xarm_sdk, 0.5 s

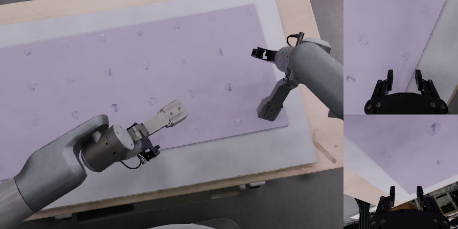R 541 -307 79, 46 7 -89, 35 90 25, 40. L 384 7 54, 24 -30 -92, -91 -41 -10, 40. Camera 119 -4 1126, 29 -5 -96, -16 -99 0
right.set_servo_cartesian([541.3, -306.8, 79.3, 164.2, 22.9, 152.7])
right.set_gripper_position(484)
left.set_servo_cartesian([384.4, 6.8, 54.2, -173.6, -22.1, -68.0])
left.set_gripper_position(488)

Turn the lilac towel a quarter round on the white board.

right.set_servo_cartesian([565.9, -328.4, 52.8, 174.4, 16.4, 168.7])
right.set_gripper_position(481)
left.set_servo_cartesian([381.1, -19.4, 42.0, -175.6, -15.3, -78.6])
left.set_gripper_position(487)
